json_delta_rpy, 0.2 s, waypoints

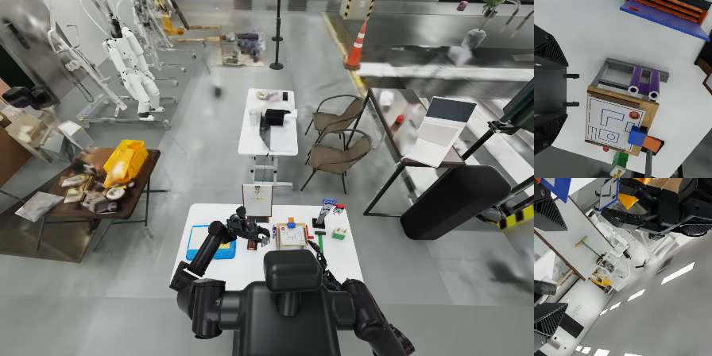R 339 -134 317, 80 58 15, 37 -67 64, 80. L 394 64 269, 5 -58 -81, 26 -78 57, 56. Camera -81 67 1420, 62 -1 -79, 1 -100 2

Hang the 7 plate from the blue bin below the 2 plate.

{"right": {"position": {"x": -19.9, "y": 16.6, "z": 8.1}, "rotation": {"roll": -2.3, "pitch": -4.9, "yaw": 3.1}}, "left": {"position": {"x": -7.2, "y": -32.8, "z": 14.4}, "rotation": {"roll": -4.0, "pitch": 2.0, "yaw": -1.5}, "grip": 0.42}}
